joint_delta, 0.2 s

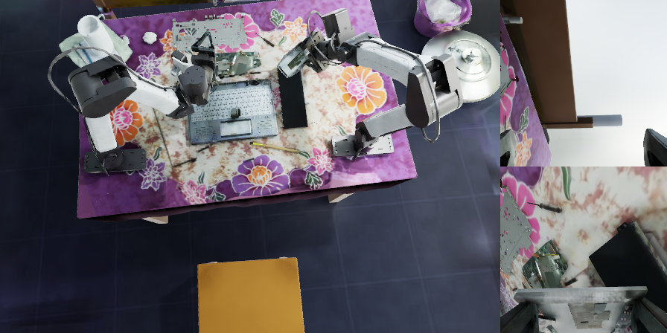R joints 25 76 43 -18 -12 70, 296 -231 115, 46 45 -76, -48 -59 -64, 63. L joints -66 109 43 63 -55 -90, 304 73 176, 98 -19 -2, 2 -3 100, 84. Camera -312 -16 987, 26 -2 -96, -7 -100 0

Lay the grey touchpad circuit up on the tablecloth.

R424514565359404322489 L513454450512502501501
